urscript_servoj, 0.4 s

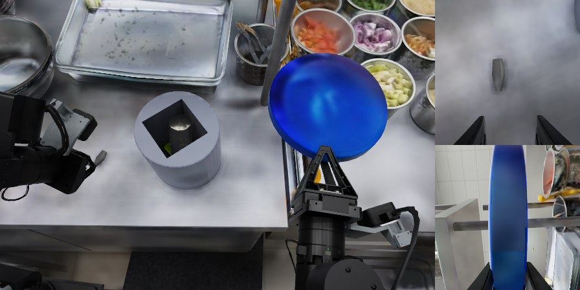R joints 63 41 13 31 65 89, 232 -165 240, 100 -4 2, 3 3 -100, 24. L joints -5 63 37 -41 5 12, 242 243 83, 39 -13 -91, -31 -95 0, 38. Camera 44 -37 667, 41 4 -91, 11 -99 0
servoj([1.0939, 0.7082, 0.2247, 0.5408, 1.1310, 1.5517]) # right
rq_move(194) # right
servoj([-0.0818, 1.1002, 0.6527, -0.7100, 0.0938, 0.2124]) # left
rq_move(155) # left

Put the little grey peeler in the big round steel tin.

rq_move(221) # right
servoj([-0.0540, 1.1002, 0.5810, -0.5251, 0.0960, 0.1879]) # left
rq_move(156) # left
